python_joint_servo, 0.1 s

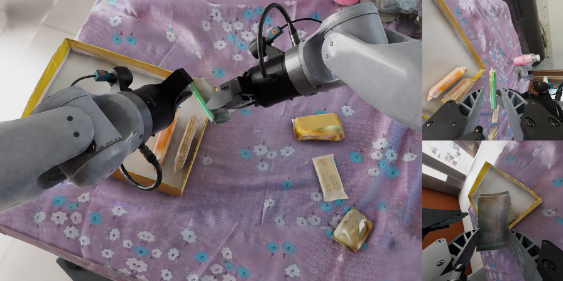R joints -8 -46 -16 -75 114 51 23, 460 -57 148, -4 74 -67, 37 -62 -70, 43. L joints 29 -43 -12 -116 -147 -16 47, 456 -5 185, 56 -46 -69, 34 -63 70, 29. Camera 101 -4 859, 39 -5 -92, -3 -100 4
right.servo_j([-0.139, -0.806, -0.272, -1.308, 1.989, 0.884, 0.403])
right.gripper.move(0.043)
left.servo_j([0.513, -0.746, -0.211, -2.024, -2.558, -0.272, 0.826])
left.gripper.move(0.029)

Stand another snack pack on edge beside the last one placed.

right.servo_j([-0.085, -0.824, -0.357, -1.303, 2.051, 0.856, 0.411])
right.gripper.move(0.040)
left.servo_j([0.525, -0.743, -0.216, -2.032, -2.558, -0.297, 0.817])
left.gripper.move(0.030)
